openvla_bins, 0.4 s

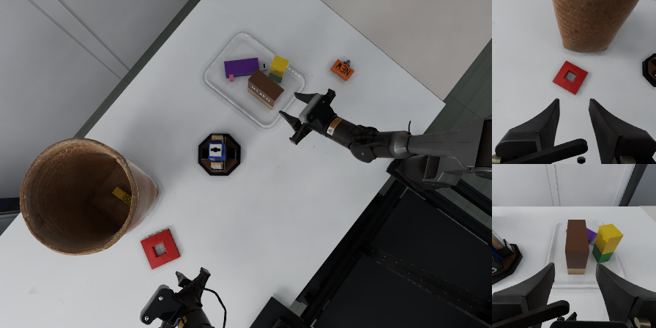R 121 -154 842, -68 -49 54, 62 -78 8, 58. L -168 279 747, -46 -28 84, 60 -80 7, 42. Camera 938, 0 -7 -100

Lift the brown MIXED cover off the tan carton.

120 123 130 128 128 128 147 128 128 128 128 128 128 108
